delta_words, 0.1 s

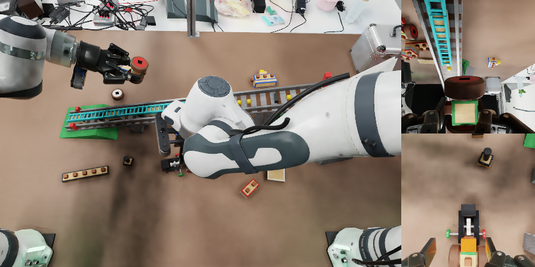R -52 730 283, -26 96 -8, -20 3 98, 70. L -182 580 503, 89 46 4, -4 -1 100, 43. Camera 847, 2 89 45, 100 -3 0

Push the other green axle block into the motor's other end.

R left 25 down 26 away 4 tipaway 2 cw 1 tipright 1 open 1 L left 2 up 5 near 4 cw 1 close 40
